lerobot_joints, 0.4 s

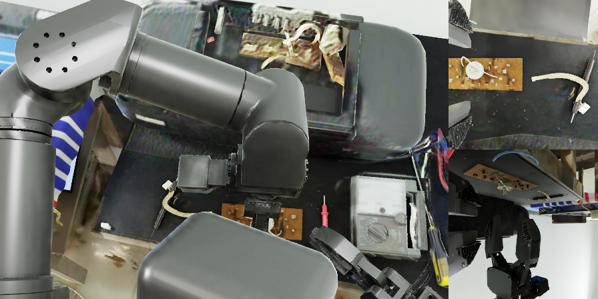R joints 41 -22 -21 -122 75 -61 -17, 249 -117 93, 53 85 -3, 2 2 100, 20. L joints 74 170 73 -106 -52 -71 -31, 280 -12 70, 0 0 -100, 100 9 0, 71. Camera 42 8 1016, 34 6 -94, 17 -99 0
{"right_j1.pos": 40.6, "right_j2.pos": -22.3, "right_j3.pos": -20.6, "right_j4.pos": -121.8, "right_j5.pos": 75.5, "right_j6.pos": -60.6, "right_j7.pos": -17.0, "right_grip.pos": 24, "left_j1.pos": 74.3, "left_j2.pos": 170.4, "left_j3.pos": 73.2, "left_j4.pos": -106.3, "left_j5.pos": -52.4, "left_j6.pos": -71.1, "left_j7.pos": -30.9, "left_grip.pos": 86}

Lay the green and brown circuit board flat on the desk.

{"right_j1.pos": 41.0, "right_j2.pos": -23.5, "right_j3.pos": -20.0, "right_j4.pos": -121.8, "right_j5.pos": 75.2, "right_j6.pos": -59.3, "right_j7.pos": -17.5, "right_grip.pos": 25, "left_j1.pos": 72.8, "left_j2.pos": 168.9, "left_j3.pos": 73.8, "left_j4.pos": -107.6, "left_j5.pos": -51.4, "left_j6.pos": -71.8, "left_j7.pos": -31.0, "left_grip.pos": 86}
